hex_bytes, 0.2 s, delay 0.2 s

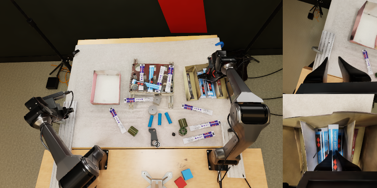R 298 903 443, -1 99 16, 100 0 4, 8. L -446 803 236, -9 95 30, 95 -1 31, 28. Camera 955, -8 92 38, 100 8 0

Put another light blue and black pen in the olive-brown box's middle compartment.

7FC801804800800800FFF800800800800800800B6C
